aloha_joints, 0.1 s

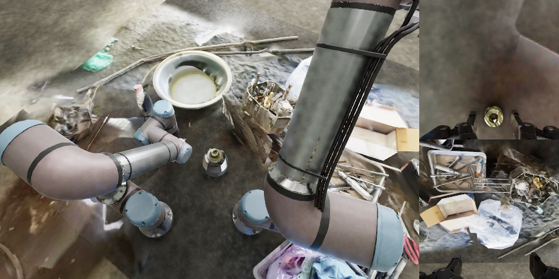R joints -72 -78 -48 -118 83 16, 274 -473 708, 39 -27 -88, 59 81 2, 87. L joints 92 -95 142 -137 -90 -11, 345 134 29, 0 0 -100, 37 93 0, 47. Camera -183 -49 1037, 48 1 -87, -2 -100 -2
[1.607, -1.656, 2.487, -2.391, -1.567, -0.200, 0.53, -1.263, -1.358, -0.831, -2.056, 1.446, 0.287, 0.99]

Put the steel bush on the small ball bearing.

[1.607, -1.629, 2.497, -2.429, -1.567, -0.201, 0.53, -1.263, -1.358, -0.831, -2.056, 1.446, 0.287, 1.00]
